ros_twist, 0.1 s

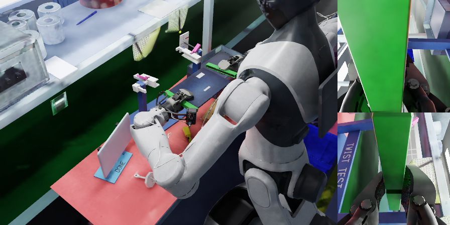R 313 -119 283, 30 95 -4, 16 -1 99, 18. L 305 113 287, -4 -100 4, 0 -4 -100, 9. Camera -311 890 1140, 49 -52 -69, -73 -69 0

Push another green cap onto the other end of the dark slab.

right_twist: {linear: {x: -0.045, y: 0.035, z: 0.128}, angular: {x: -0.11, y: -0.58, z: 0.35}}
right_gripper: {position: 0.004}
left_twist: {linear: {x: 0.000, y: 0.000, z: 0.000}, angular: {x: 0.00, y: 0.00, z: 0.00}}
left_gripper: {position: 0.000}
